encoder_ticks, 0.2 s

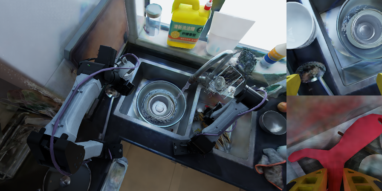R joints -47 147 27 66 0 1, 211 -460 21, 40 -44 -80, -75 -67 0, 18. L joints -17 84 74 -59 12 26, 306 102 373, 28 -30 -91, -71 -70 1, 94. Camera -6 16 969, 37 -1 -93, -6 -100 -1
1510,3715,2353,2800,2053,2058,18,1852,3004,2896,1377,2180,2343,94

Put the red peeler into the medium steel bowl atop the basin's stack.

1510,3683,2328,2846,2056,2056,14,1852,3004,2896,1377,2180,2343,94
